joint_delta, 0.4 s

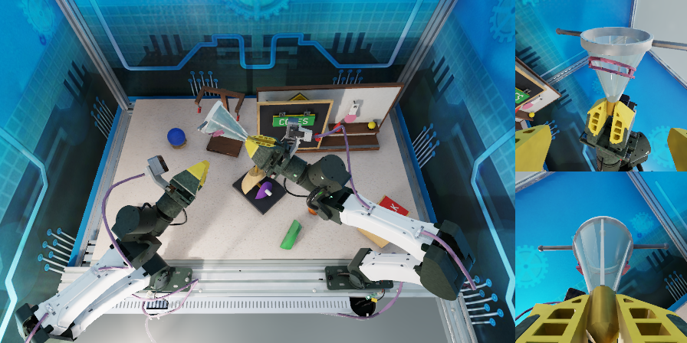R joints 47 68 45 44 -15 41, 228 12 419, 40 85 35, 82 -16 -55, 17. L joints -39 29 23 30 3 -65, 184 126 388, 65 -65 40, -57 -6 82, 84. Camera -158 -4 961, 50 0 -87, -1 -100 -1

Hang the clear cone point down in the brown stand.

R562452483517535539494 L456620431887485599501
